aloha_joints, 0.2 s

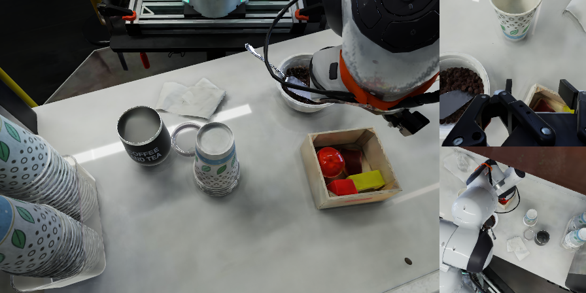R joints 7 18 15 -121 33 125 56, 458 294 122, -32 44 -84, 83 56 -3, 62. Camera 745 21 532, -46 -1 -89, 0 100 -2
[0.122, 0.319, 0.257, -2.106, 0.580, 2.183, 0.977, 0.74]

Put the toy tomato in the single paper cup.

[0.205, 0.243, 0.194, -2.156, 0.343, 2.317, 1.214, 0.75]
